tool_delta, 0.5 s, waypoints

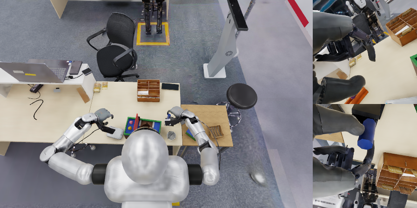R 108 1281 599, -27 96 0, -58 -16 80, 23, tips 44 128 101, 41 157 116, 15 109 55, -1 115 59, -24 114 57. L -328 1167 510, 0 99 12, -65 9 -75, 35, tips 42 -119 94, 44 -151 129, 17 -105 64, 1 -110 63, -23 -110 63. Camera 1402, 0 88 48, 100 0 0

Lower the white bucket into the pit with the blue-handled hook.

R519510419496497504477t500500500l500500500 L500500500500500500506t500500499r500500500l500500500
